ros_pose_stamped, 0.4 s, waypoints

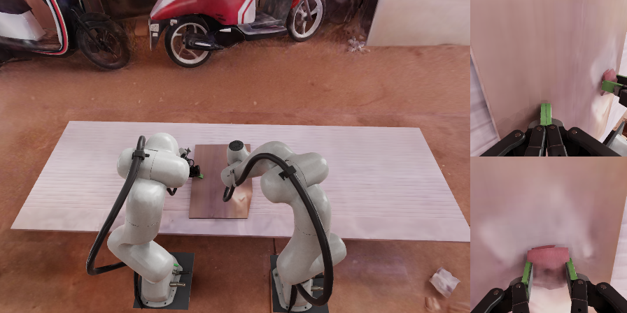R 472 -31 27, 2 -1 -100, 3 -100 1, 45. L 493 174 25, 0 -66 -75, 0 -75 66, 0. Camera -195 -36 1254, 56 1 -83, 3 -100 0
right_pose: {position: {x: 0.4724, y: -0.0310, z: 0.0266}, orientation: {x: 1.000, y: 0.018, z: 0.012, w: 0.005}}
right_gripper: {position: 0.0445}
left_pose: {position: {x: 0.4926, y: 0.1745, z: 0.0245}, orientation: {x: 0.935, y: 0.001, z: 0.000, w: 0.356}}
left_gripper: {position: 0.0000}

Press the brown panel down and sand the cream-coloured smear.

right_pose: {position: {x: 0.5069, y: -0.0321, z: 0.0243}, orientation: {x: 1.000, y: 0.024, z: -0.002, w: 0.001}}
right_gripper: {position: 0.0049}
left_pose: {position: {x: 0.4923, y: 0.1744, z: 0.0156}, orientation: {x: 0.936, y: 0.000, z: -0.002, w: 0.351}}
left_gripper: {position: 0.0001}
